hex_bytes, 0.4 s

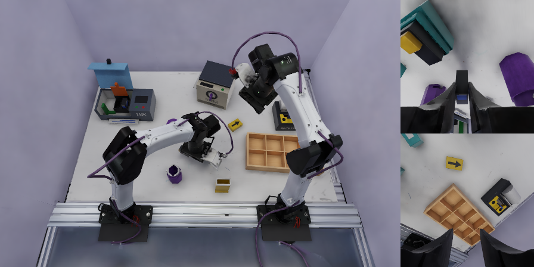R 215 698 482, -3 96 29, 69 -19 70, 47. L -54 896 389, -1 100 1, -45 1 -89, 20. Camera 957, -1 88 47, 100 1 0

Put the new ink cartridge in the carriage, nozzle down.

8008008008008008007415E776D4759CC9375E3FFF
